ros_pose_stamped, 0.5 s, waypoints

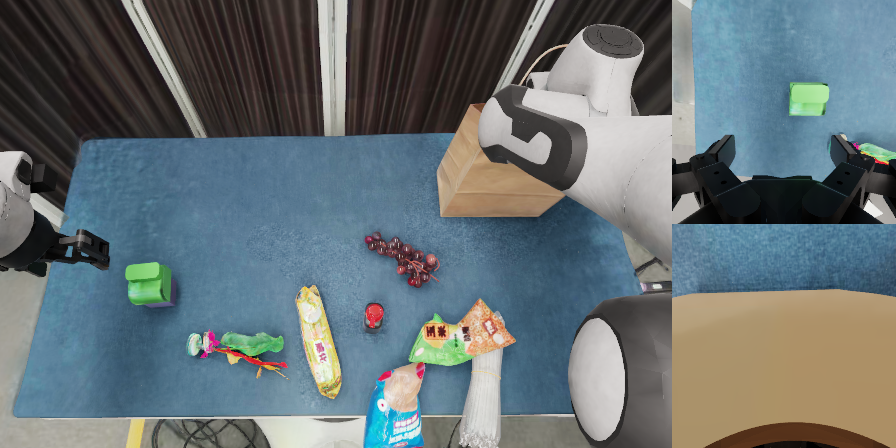R 620 -338 118, 0 -1 -100, -1 -100 1, 71. L 390 386 240, 0 0 -100, 13 -99 0, 85. Camera 206 -22 857, 38 3 -92, 2 -100 -2
right_pose: {position: {x: 0.6198, y: -0.3377, z: 0.1176}, orientation: {x: 1.000, y: -0.003, z: -0.001, w: 0.006}}
right_gripper: {position: 0.0710}
left_pose: {position: {x: 0.3902, y: 0.3855, z: 0.2403}, orientation: {x: -0.998, y: -0.065, z: 0.002, w: 0.002}}
left_gripper: {position: 0.0845}

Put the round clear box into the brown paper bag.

right_pose: {position: {x: 0.6247, y: -0.3391, z: 0.1134}, orientation: {x: 1.000, y: -0.002, z: 0.000, w: 0.002}}
right_gripper: {position: 0.0315}
